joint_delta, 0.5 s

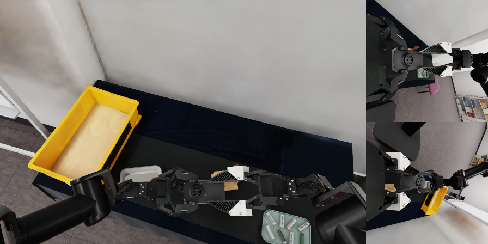R joints -35 -37 54 -79 -5 -7 64, 446 14 252, -7 75 -65, 93 29 24, 53. L joints -19 41 -58 -76 16 -17 -24, 444 51 220, 37 -82 -43, -92 -28 -26, 76. Camera 179 20 1058, 51 17 -84, 31 -95 0

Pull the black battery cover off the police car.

R500468486459482517514499 L500500500500500500500460
